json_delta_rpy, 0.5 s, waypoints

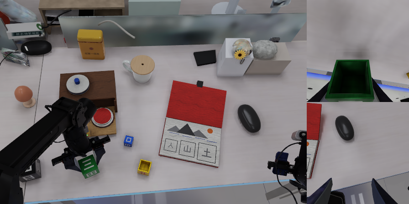R 233 -430 169, 63 -14 -77, -21 -98 0, 59. L 272 144 53, -32 -13 -94, 38 -93 0, 48. Camera 30 15 865, 49 -9 -86, -7 -100 7

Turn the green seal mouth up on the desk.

{"right": {"position": {"x": 0.0, "y": 0.1, "z": 0.2}, "grip": 0.68}, "left": {"position": {"x": 6.4, "y": 2.4, "z": -0.4}, "rotation": {"roll": 4.4, "pitch": -9.7, "yaw": 0.4}, "grip": 0.03}}
